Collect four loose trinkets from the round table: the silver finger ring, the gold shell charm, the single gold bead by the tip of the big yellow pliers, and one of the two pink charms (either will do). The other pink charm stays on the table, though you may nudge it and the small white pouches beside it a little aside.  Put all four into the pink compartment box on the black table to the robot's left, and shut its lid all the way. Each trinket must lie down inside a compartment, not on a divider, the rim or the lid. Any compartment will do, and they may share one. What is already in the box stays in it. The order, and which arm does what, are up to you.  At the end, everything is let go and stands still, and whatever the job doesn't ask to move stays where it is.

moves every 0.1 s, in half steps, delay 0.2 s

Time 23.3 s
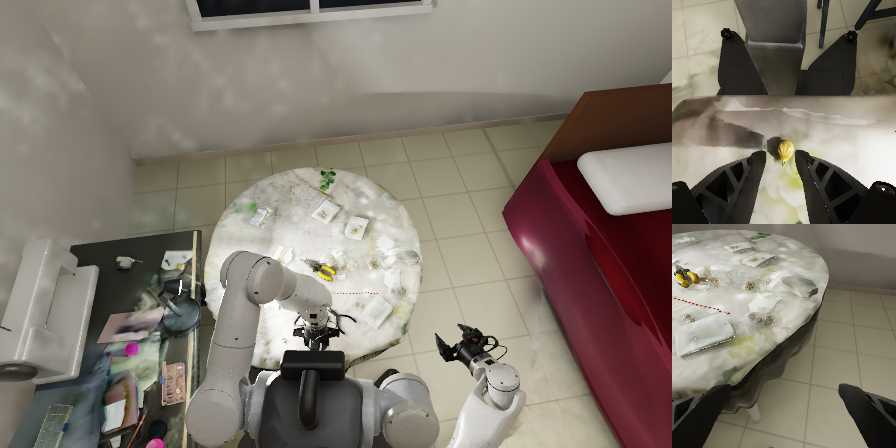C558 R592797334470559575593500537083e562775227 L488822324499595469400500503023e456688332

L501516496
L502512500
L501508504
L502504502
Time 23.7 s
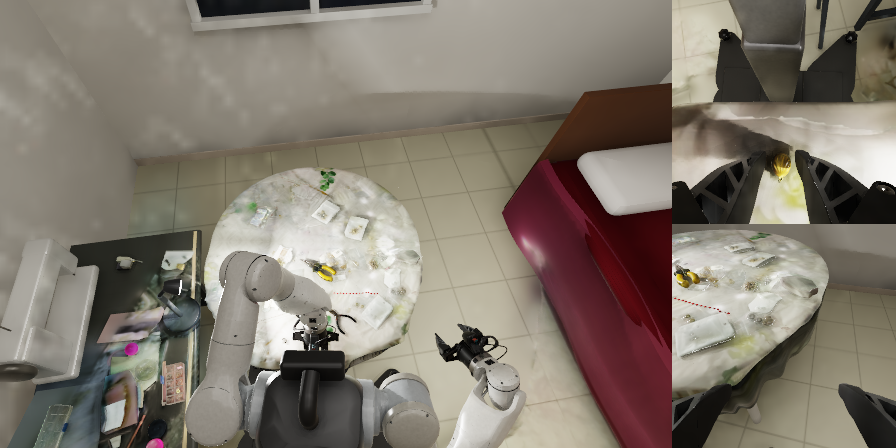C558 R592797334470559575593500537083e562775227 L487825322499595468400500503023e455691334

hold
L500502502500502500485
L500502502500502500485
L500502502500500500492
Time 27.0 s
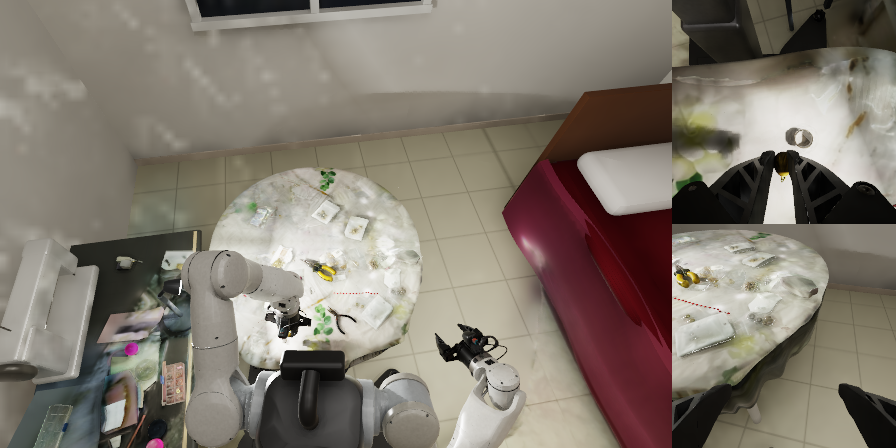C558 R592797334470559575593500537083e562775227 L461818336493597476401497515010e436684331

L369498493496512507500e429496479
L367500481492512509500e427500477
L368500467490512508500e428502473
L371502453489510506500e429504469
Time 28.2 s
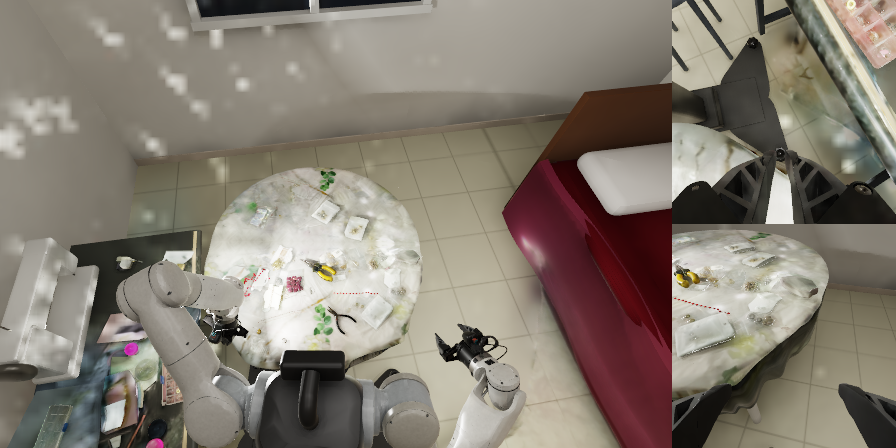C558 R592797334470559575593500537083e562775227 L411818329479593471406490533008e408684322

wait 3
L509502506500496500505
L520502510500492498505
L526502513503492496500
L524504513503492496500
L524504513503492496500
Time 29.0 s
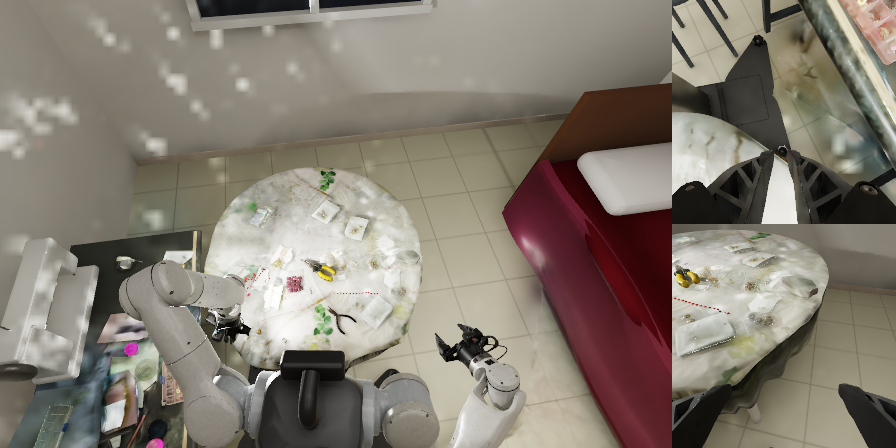C558 R592797334470559575593500537083e562775227 L414818330481594470405491530012e408684323

L524504513502492498500
L518502510500494498500e516500510
L518502510500494498506
L520502512502492498506
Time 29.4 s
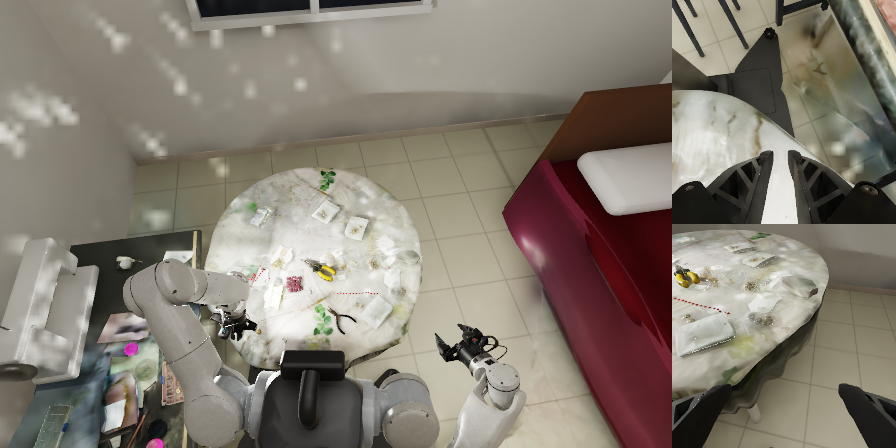C558 R592797334470559575593500537083e562775227 L419818333486595471403493524012e410684324

L524504513503492496500
L524504513503492496500
L522504511500492498500
L520502510500492498500
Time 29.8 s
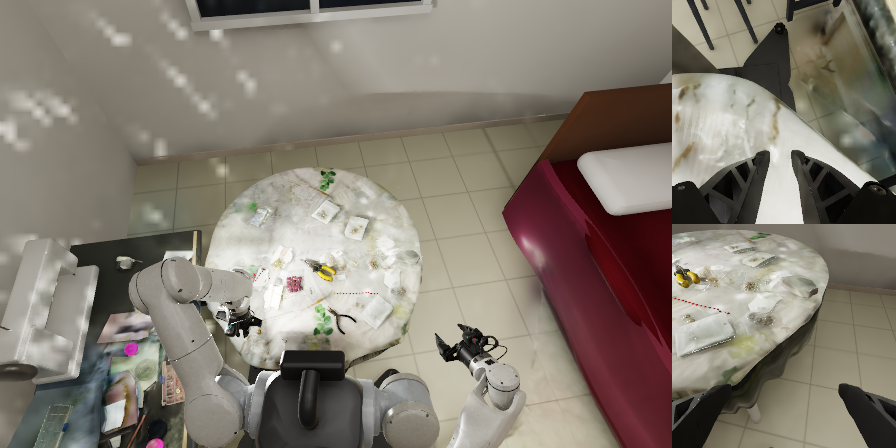C558 R592797334470559575593500537083e562775227 L424819336490595472402495519017e412685325

L518502510502494498500
L516502510502494498506
L515504507500496498506
L513504507500496498500
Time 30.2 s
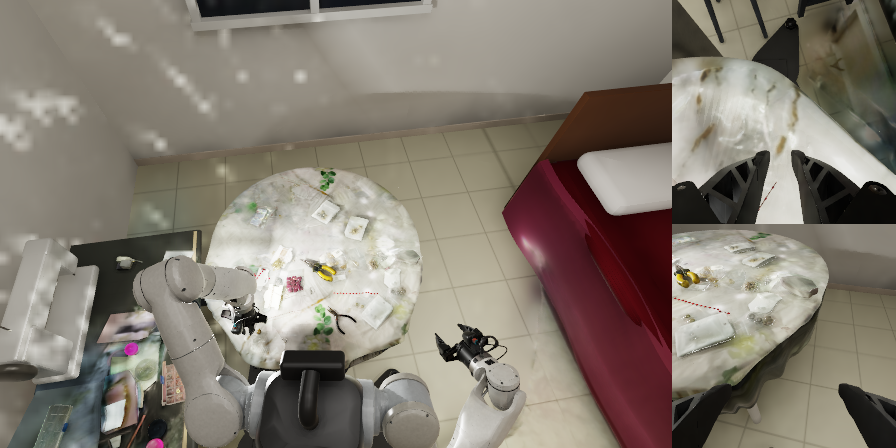C558 R592797334470559575593500537083e562775227 L428819338493596472401496514018e414685326

L513502507500496498500
L511502506500496498500
L509502506500496500500
L509502504500496500500
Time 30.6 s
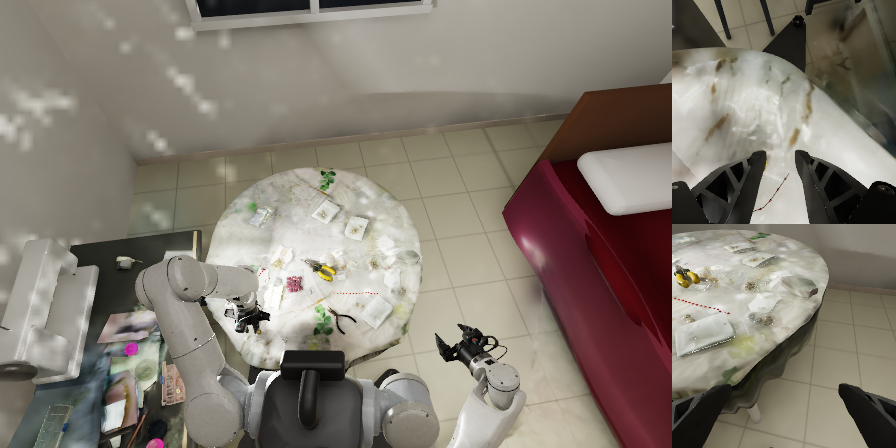C558 R592797334470559575593500537083e562775227 L431819340495596473401498511023e415686327

L507502504
L505502503502498500500
L505502503502496498500
L506502501
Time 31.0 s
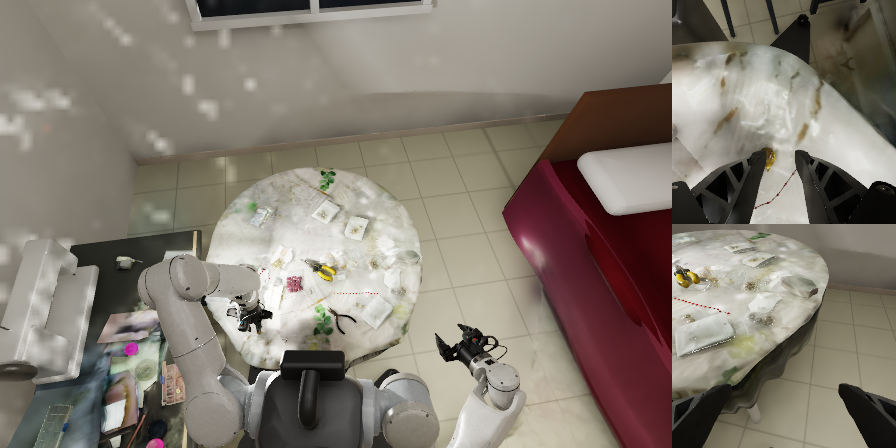C558 R592797334470559575593500537083e562775227 L433819341496596473400498509023e416686328

L508500502
L509500504500496500500
L507502504
L505502503500498500500
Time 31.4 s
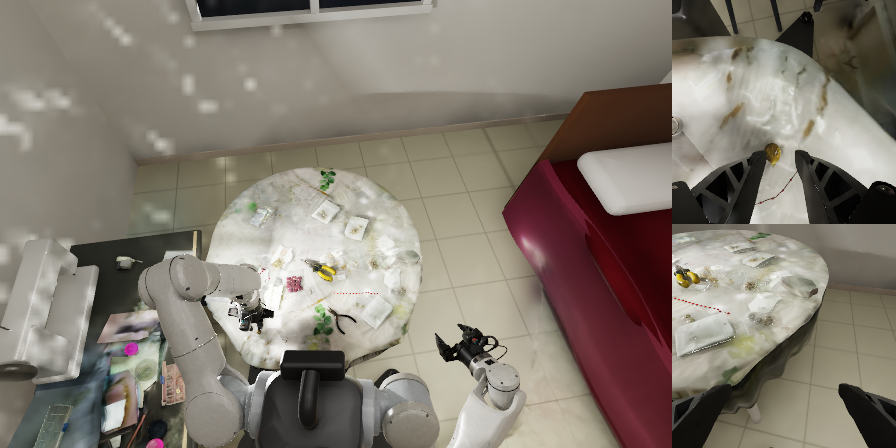C558 R592797334470559575593500537083e562775227 L434819341497596474400499507023e416686328

L505502503
L505502503500498498500
L506502501
L504502501
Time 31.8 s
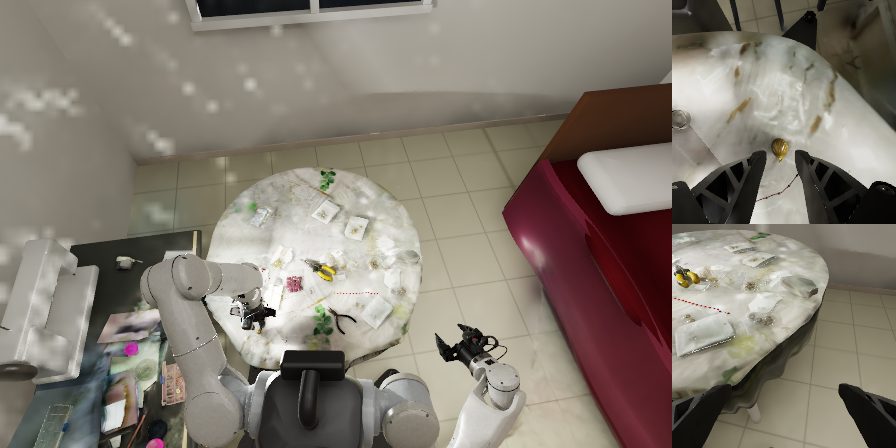C558 R592797334470559575593500537083e562775227 L436820342498596474400499506023e416686328

hold
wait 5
L501510496
L500520492
L499522487
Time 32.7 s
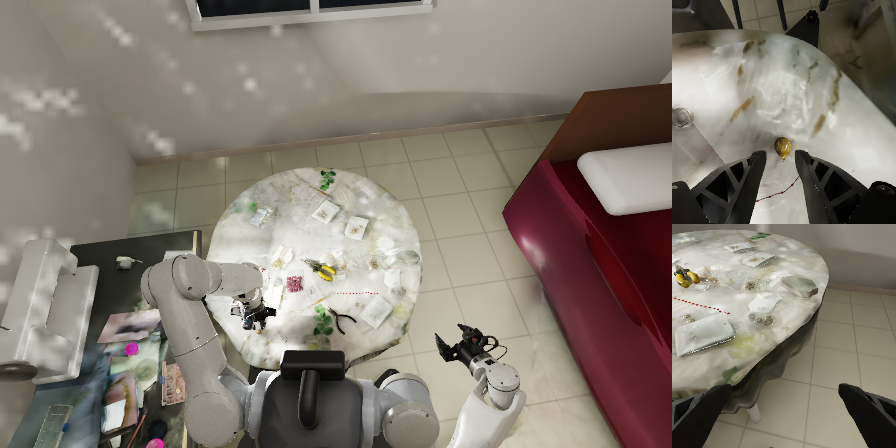C558 R592797334470559575593500537083e562775227 L436820342499596474400500505023e416687329

L500514492
L499512496
L500514498
L500512500
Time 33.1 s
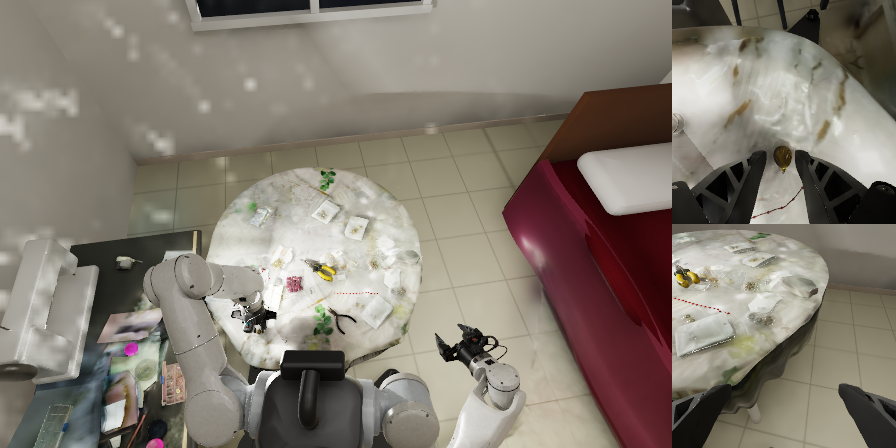C558 R592797334470559575593500537083e562775227 L436824341499596474400500505023e416689330

L500508500
hold
hold
L500500502500498500485
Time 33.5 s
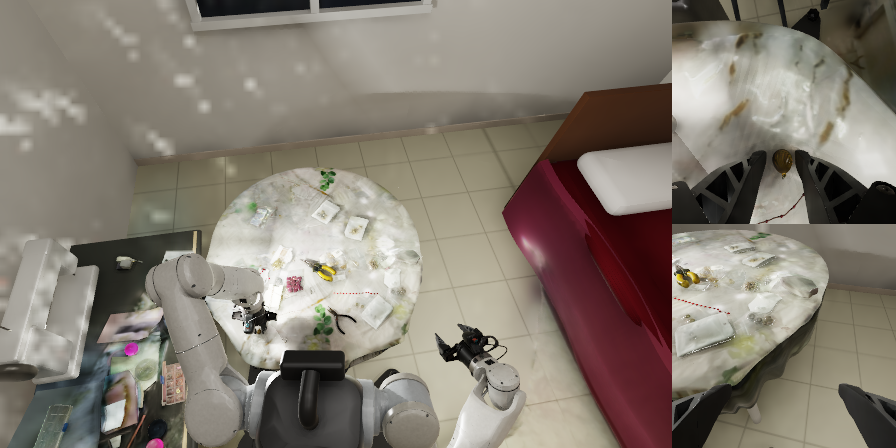C558 R592797334470559575593500537083e562775227 L436826341499596474400500505023e417691331

L500500502500498500485
L500500500500500500492
hold
hold
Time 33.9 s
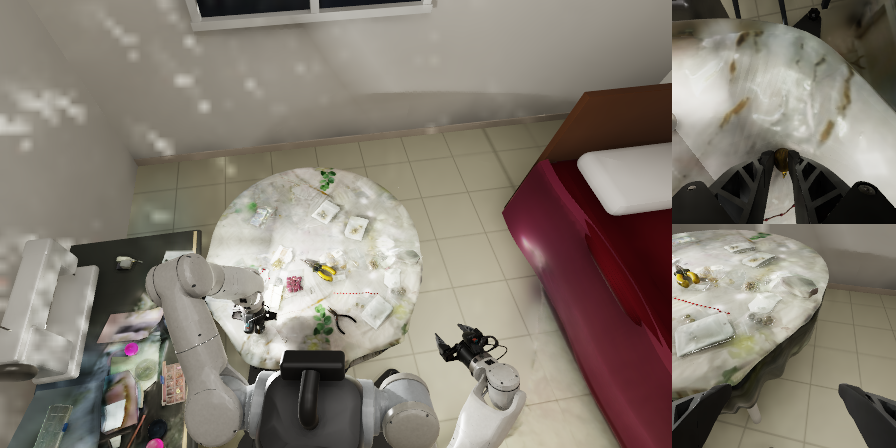C558 R592797334470559575593500537083e562775227 L436826341499596474400500504010e417691331

hold
L500490498
L500480498
L498472502
L496470499
L498470500
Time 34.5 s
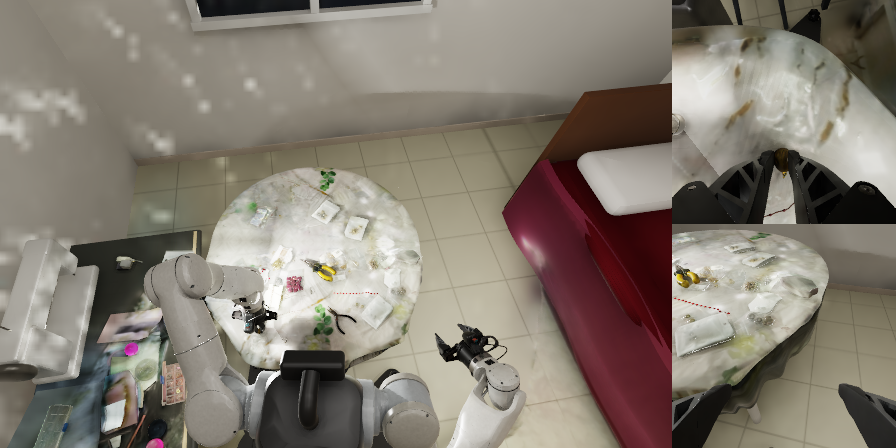C558 R592797334470559575593500537083e562775227 L437823341499596474400500505010e416689330

L498478500
L496490501
L496498499
hold
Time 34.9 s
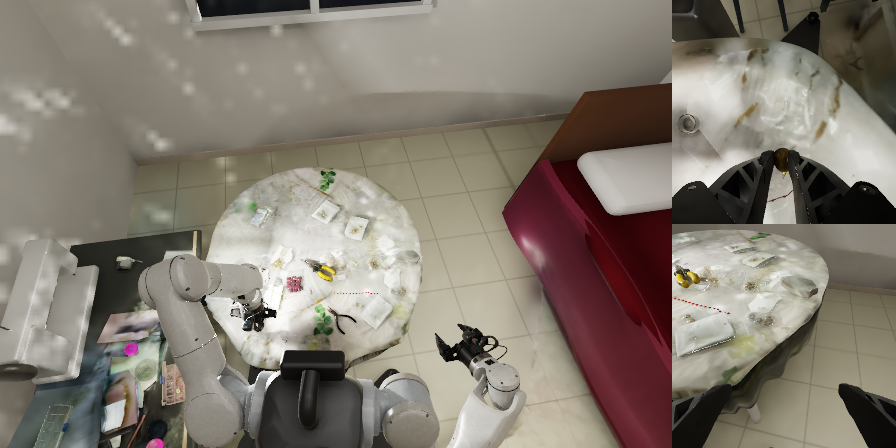C558 R592797334470559575593500537083e562775227 L437818341499596474400500505010e416685327

hold
L494500499e498500498
L484500499502502502500e493498496
L470500496502506502500e487498493
L455502493501510504500e484498490
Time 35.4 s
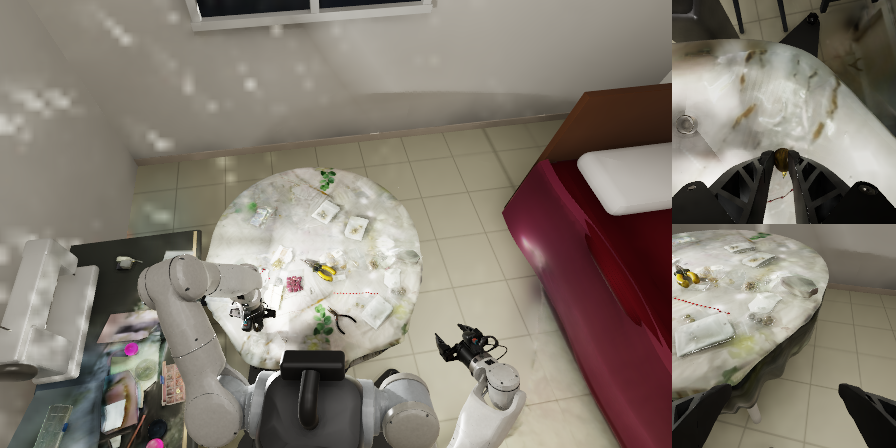C558 R592797334470559575593500537083e562775227 L436818341499596474400500505010e416685327

L443502488499512504500e478498487
L436500483499516506500e475496485
L429500479499518506500e471496482
L424500472497518505500e468496479
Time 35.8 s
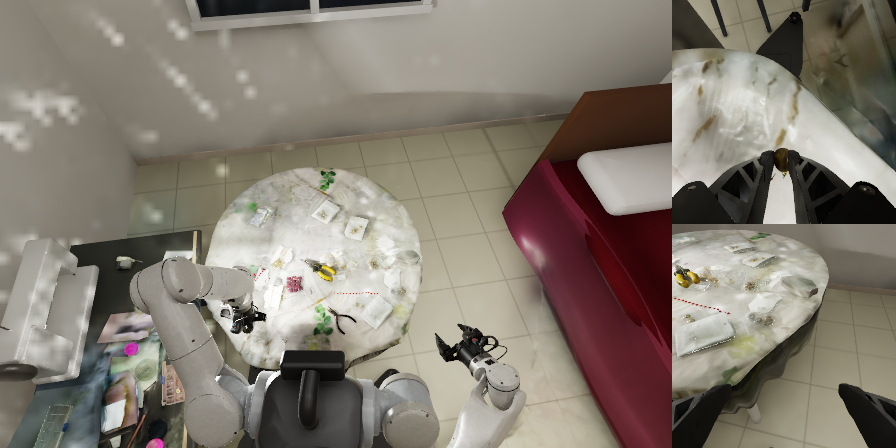C558 R592797334470559575593500537083e562775227 L426819339493597475401497513010e412685325

L419502465496520507500e466498477
L421502459494522507500e464498474
L422502453493522505500e465500472
L423502449493524505500e463500470
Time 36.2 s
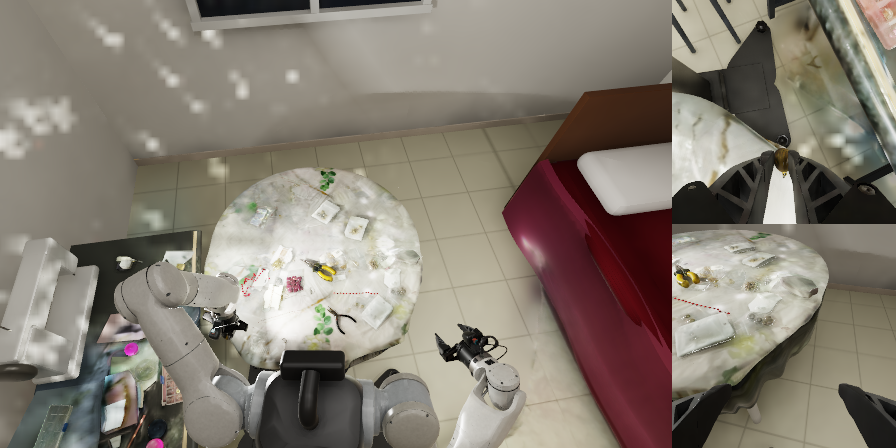C558 R592797334470559575593500537083e562775227 L410819333484595475405492529010e405684321

L428502444491524504500e463502470
L435502440489524502500e465504470
L439504440487524501500e467506471
L445504440487522501500e469508473
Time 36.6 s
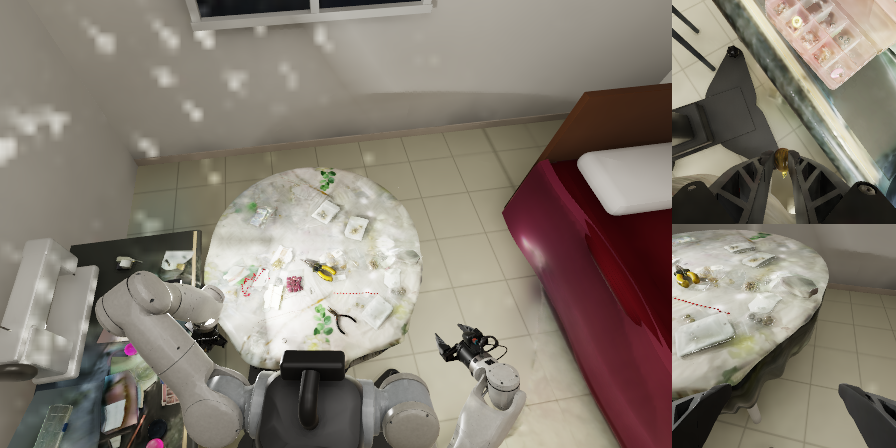C558 R592797334470559575593500537083e562775227 L394820323476593473412491547010e398685315

L453506443489520502500e471508474
L460506445489520502500e473510474
L467506450490518500500e474510476
L474504456490516498500e480508478
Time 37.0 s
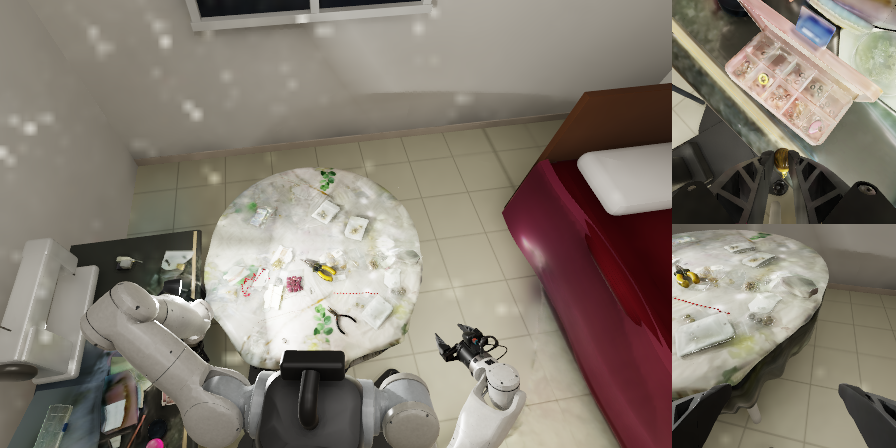C558 R592797334470559575593500537083e562775227 L382821311470590470421494562010e392686309

L479504463492514498500e483508482
L484504470494512499500e487508485
L488504477494508499500e490506490
L495502485e493504494
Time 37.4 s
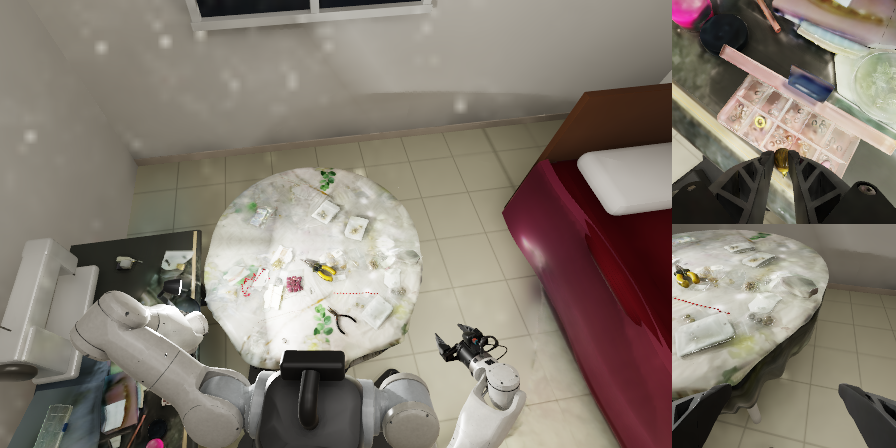C558 R592797334470559575593500537083e562775227 L377822304467589468429498570010e388687305

L499500496e496502497
hold
hold
hold
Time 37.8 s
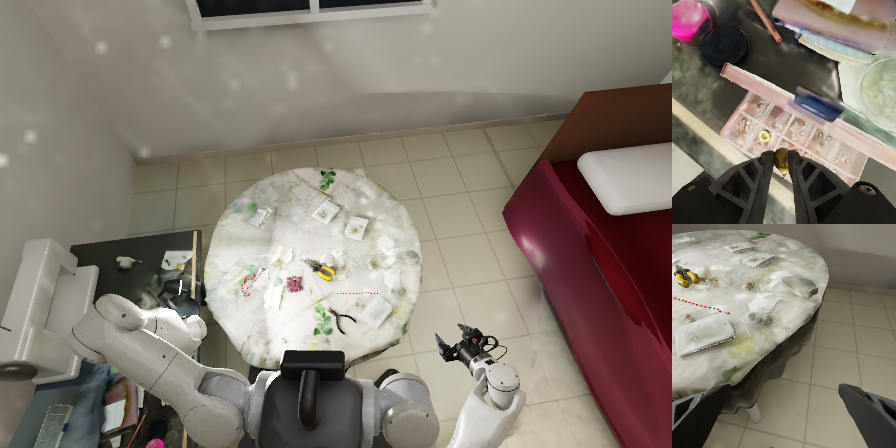C558 R592797334470559575593500537083e562775227 L376822300466588467431500572010e387688304

hold
L494506499
L490510498
L490510498
L494510499e512504523
L498512500e513506525
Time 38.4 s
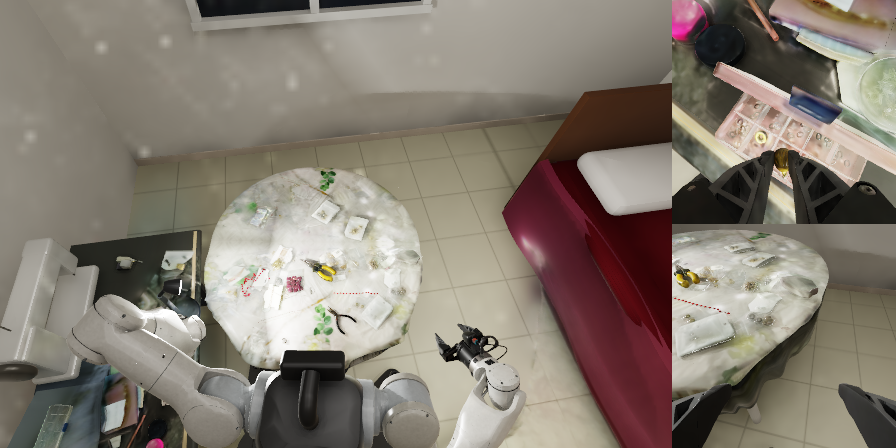C558 R592797334470559575593500537083e562775227 L375823300466588467431500573010e386689304

L496508501
L498504500
L498504502
hold
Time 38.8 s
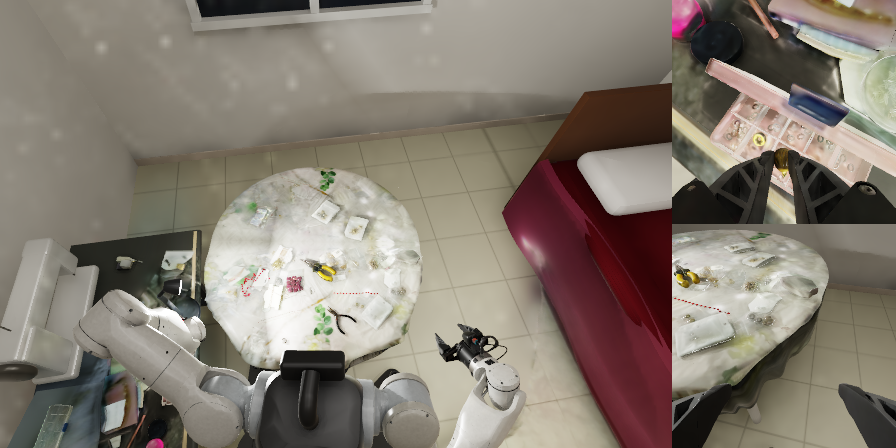C558 R592797334470559575593500537083e562775227 L374825300466588467431501573010e387690307

Le508500510
L500500502500502500507e508498510
L498498502500502502507
L500500500500500502505
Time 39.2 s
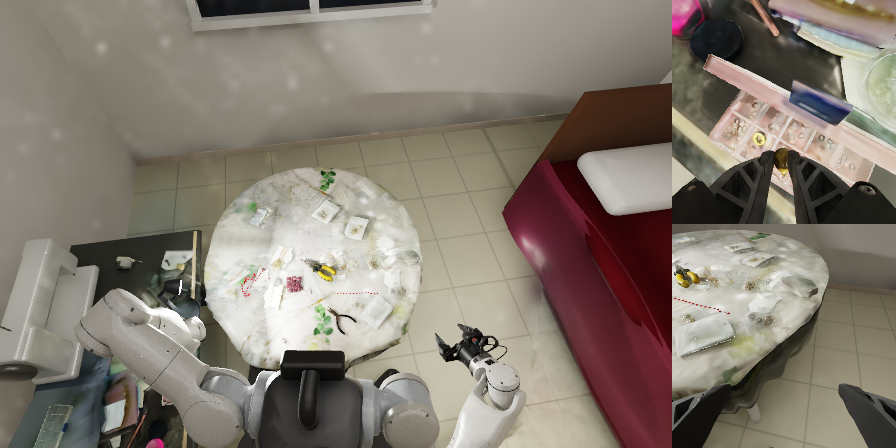C558 R592797334470559575593500537083e562775227 L374825300466588467431501573011e388690308

hold
hold
hold
L500492500
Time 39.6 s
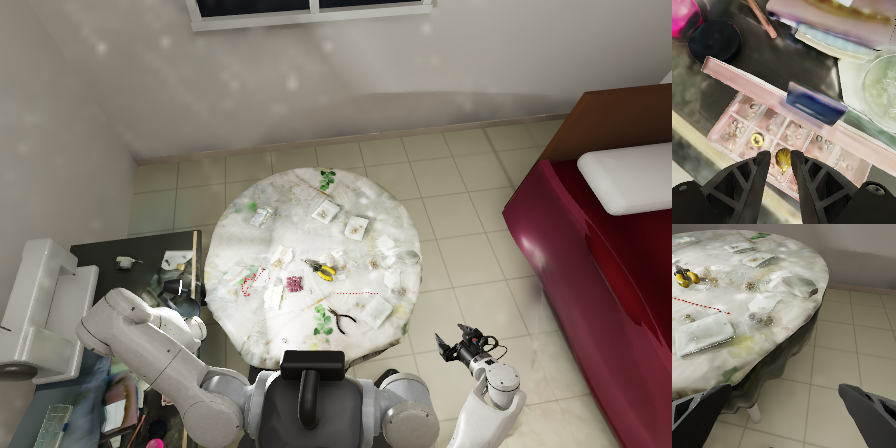C558 R592797334470559575593500537083e562775227 L374825300465588467431500573016e388690308

L500486500
L502478500
L504472499
L504476501
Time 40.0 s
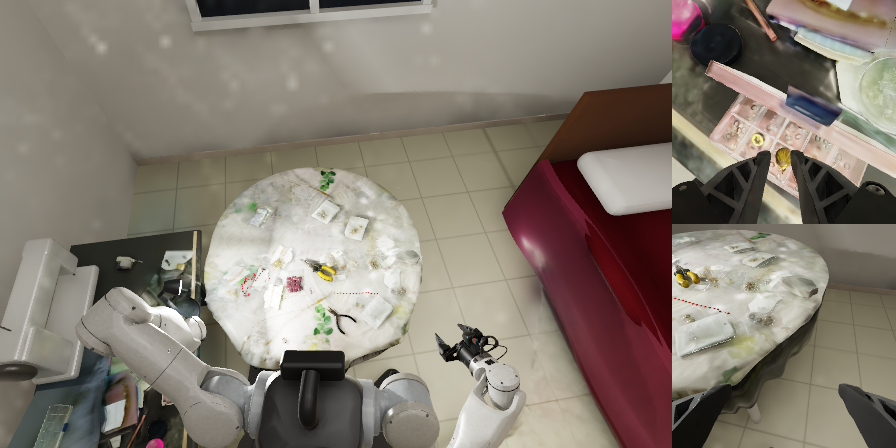C558 R592797334470559575593500537083e562775227 L374823300465588467432500573016e389689308

L502488498
Le509494506
Le507496506
hold
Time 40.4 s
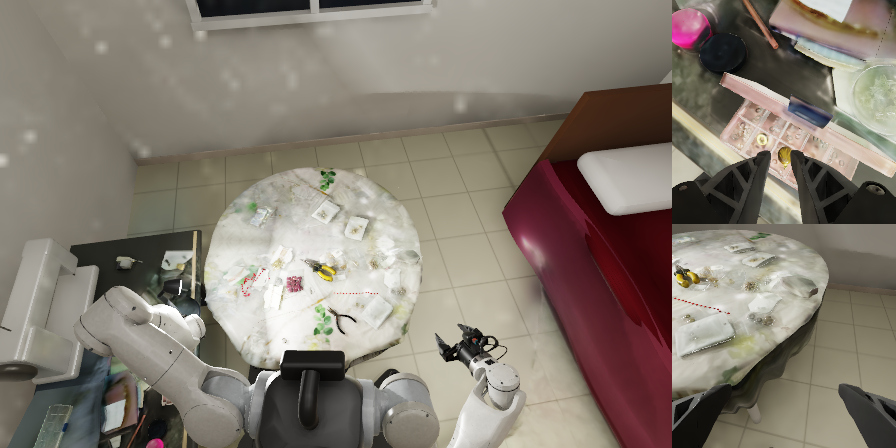C558 R592797334470559575593500537083e562775227 L375820301465588467432500573016e391685307

hold
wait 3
L514500523505502495500e509494506
L554496583514504482500e532482521
L609488645521510468500e561470539
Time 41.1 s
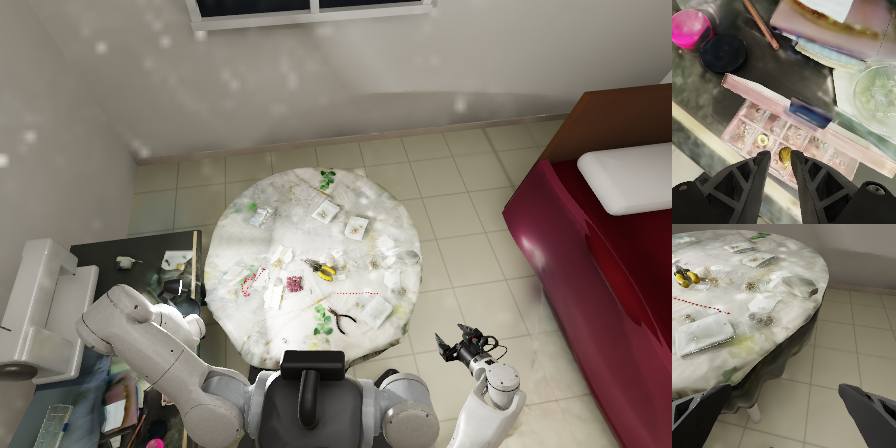C558 R592797334470559575593500537083e562775227 L375820301466588468432500573016e393684309

L648482672525518458500e578468547
L660478645519522459500e577474542
L616482589510516471500e554484527
L550492537504508489500e522494511
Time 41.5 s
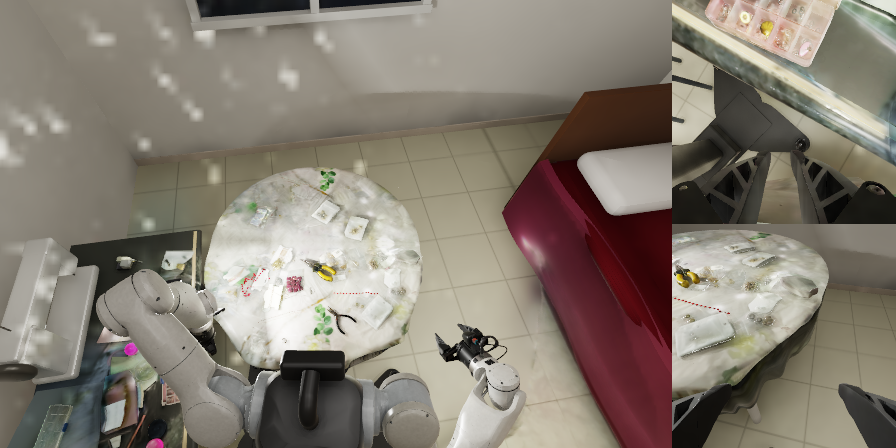C558 R592797334470559575593500537083e562775227 L400817328487598482438506579016e403679315

L509498508
hold
hold
hold
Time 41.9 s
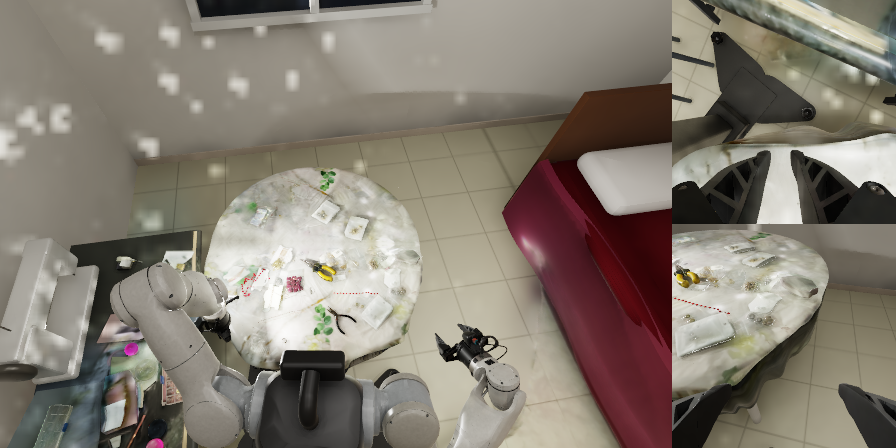C558 R592797334470559575593500537083e562775227 L410816335495599486443509582016e409678318

L498500510502504502500e504500503
L494500529501510504500e514504511
L488500559503522507500e526510524
L486498587504532511500e538514534
L493498611505540513500e548522543
L508500628505548515500e557532549
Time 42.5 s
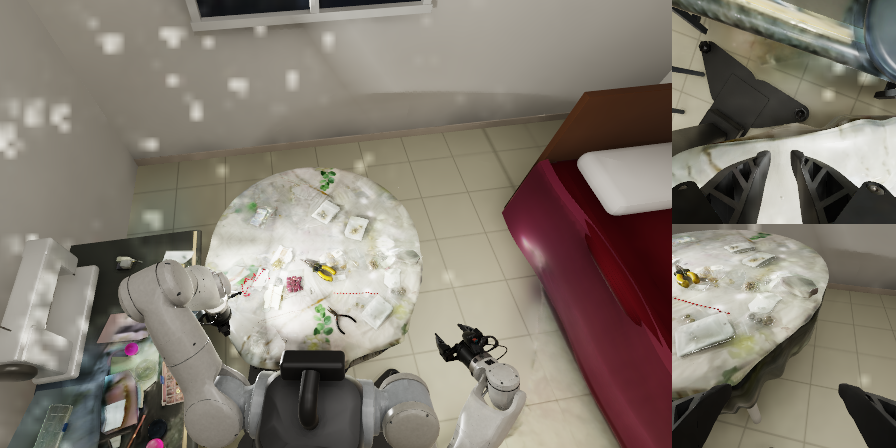C558 R592797334470559575593500537083e562775227 L408816343489599488453506588016e413679321

L529502639503554515500e565540550
L554504646503556515500e571550549
L578506645503558517500e576556546
L601510635503558515500e577562540
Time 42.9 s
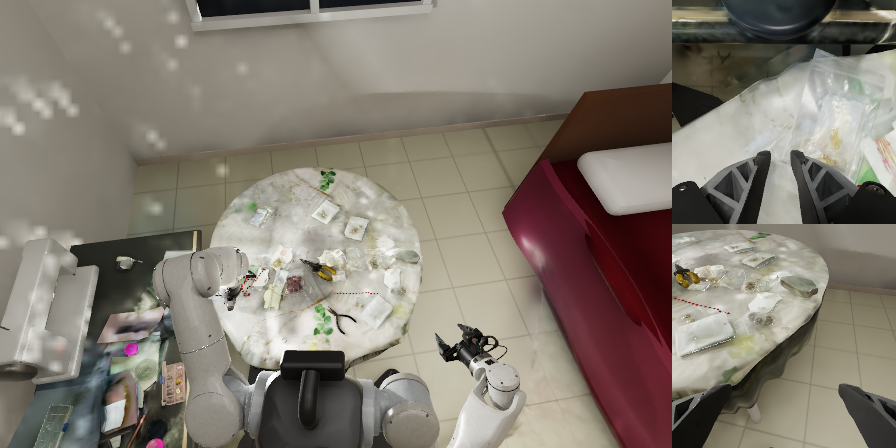C558 R592797334470559575593500537083e562775227 L411816369475597496487501599016e425686331

L620512621503554513500e577566532
L630512602504548511500e574568526
L638512584504542509500e570566517
L630510564503536507500e563562509
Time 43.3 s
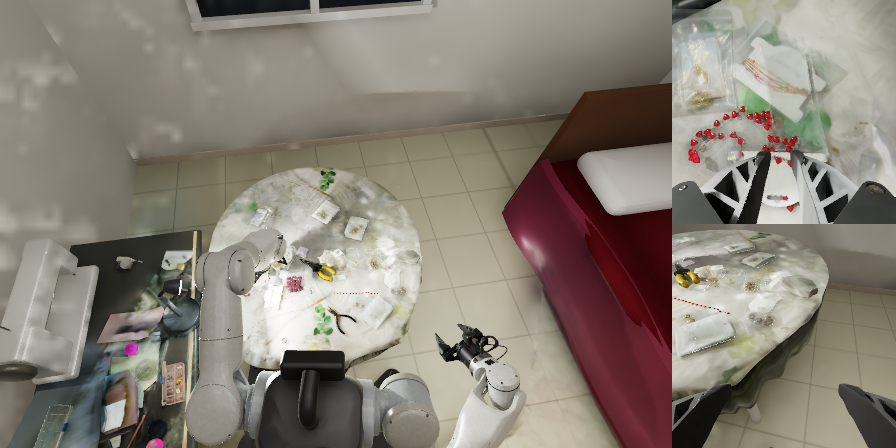C558 R592797334470559575593500537083e562775227 L429817392466594508523500597016e439697338

L617508547503528505500e556556503
L595506534503522505500e545546499
L571504521504514503500e533534499
L543502511502508500500e519518498
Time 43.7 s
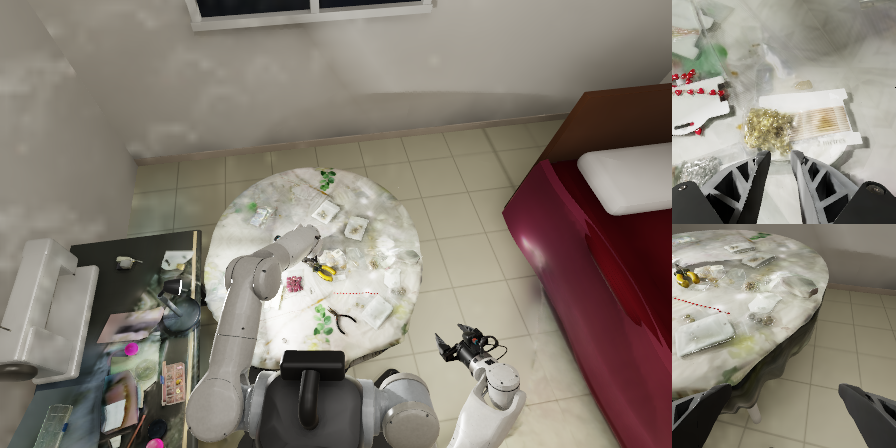C558 R592797334470559575593500537083e562775227 L457820406464591520550501586016e453710340

L516500503e506506499
hold
hold
hold
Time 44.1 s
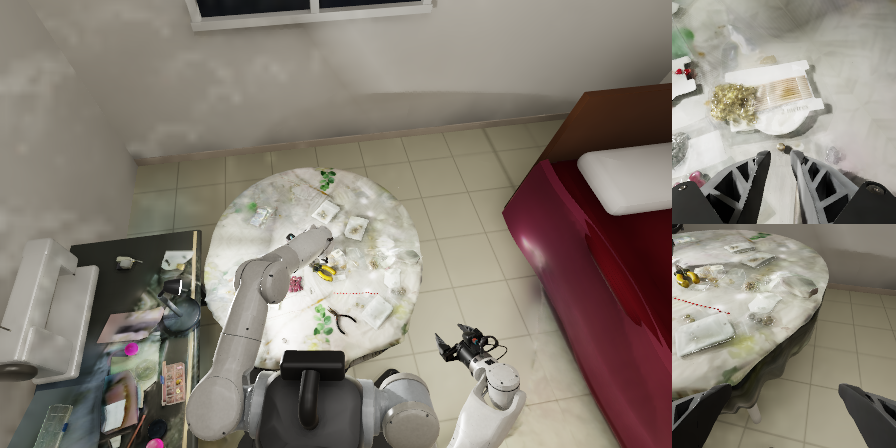C558 R592797334470559575593500537083e562775227 L465820408464590524555500583016e457714340

hold
L493508505
L488516508
L486520507
L488516508
L493514505
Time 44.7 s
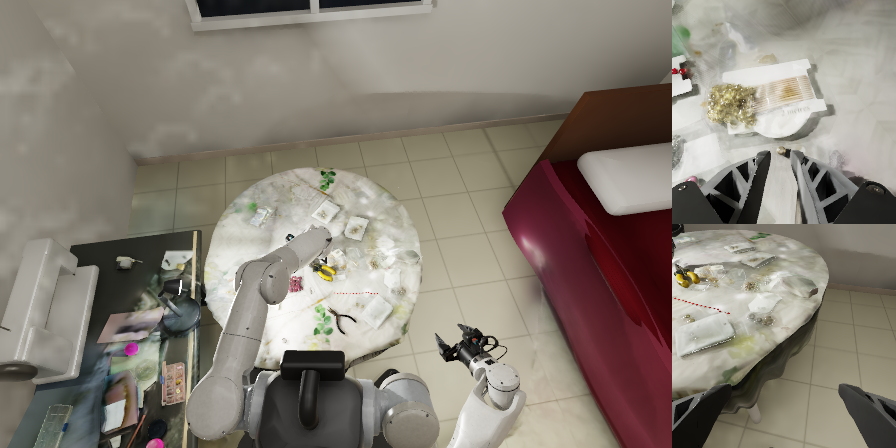C558 R592797334470559575593500537083e562775227 L464822408465591523555500583016e457716340

L497514504
L500512502
L500508502
L502502502
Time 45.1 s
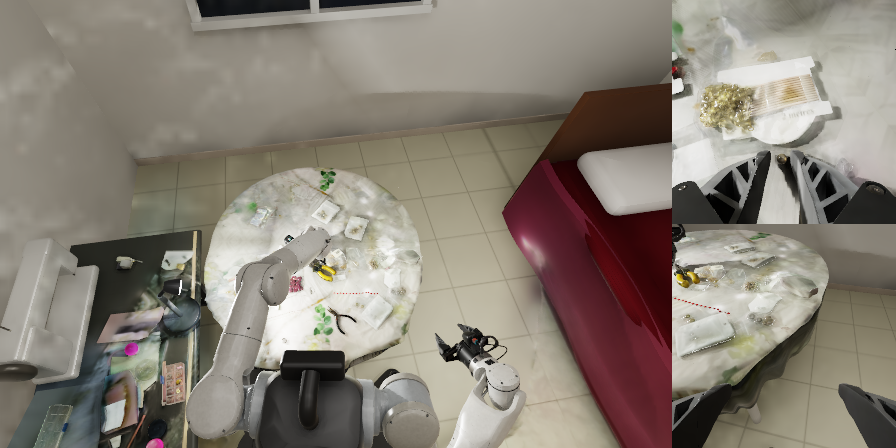C558 R592797334470559575593500537083e562775227 L463825409464591523555500584016e456719340

hold
L502500502500500500490
L500500502500500500490
L500500500500500500495
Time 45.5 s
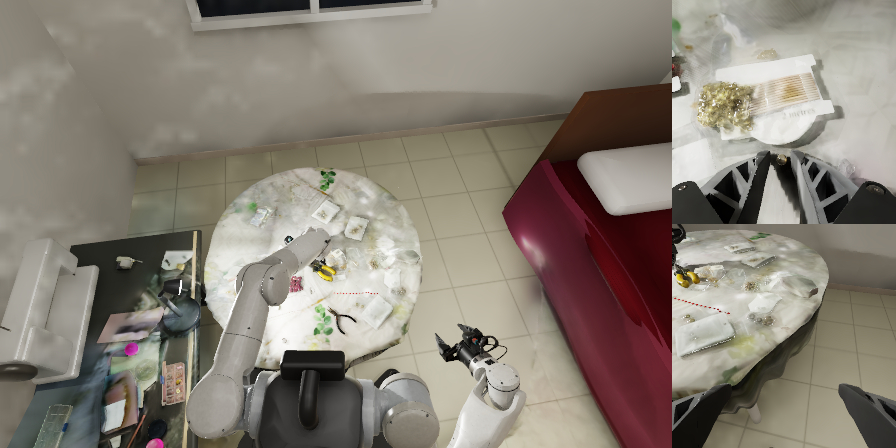C558 R592797334470559575593500537083e562775227 L463826409464591523555500584014e456720340

hold
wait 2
L500490500500500500505
L500480500
L500472502
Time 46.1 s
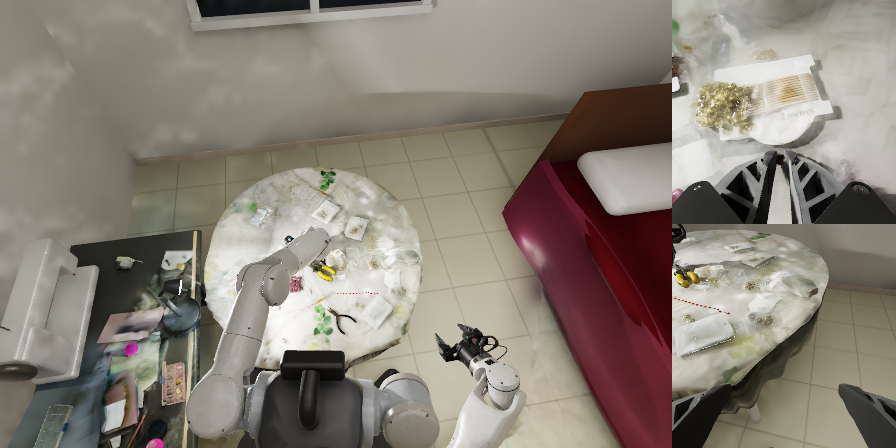C558 R592797334470559575593500537083e562775227 L463826409464591523555500584006e456719340

L498472500e483480503
L498470500e483478503
L500480498
L502490498
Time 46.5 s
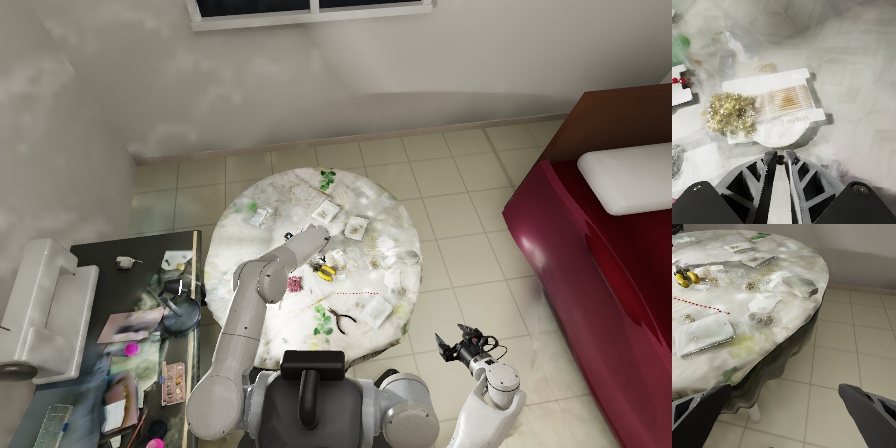C558 R592797334470559575593500537083e562775227 L462821410464590523555500583006e455716341

hold
hold
hold
L495500497e496496501
